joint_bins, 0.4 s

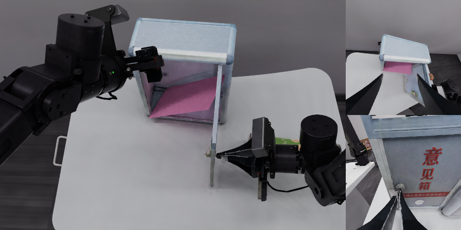R joints 18 113 28 65 -64 -18, 280 -54 140, 12 98 -15, 99 -12 -4, 4. L joints -26 82 74 -29 1 -27, 388 103 325, 67 -38 -63, -16 -91 38, 71. Camera -4 -1 845, 48 7 -88, 2 -100 -7

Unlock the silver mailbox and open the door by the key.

128 128 128 128 128 128 0 130 90 74 162 134 72 175
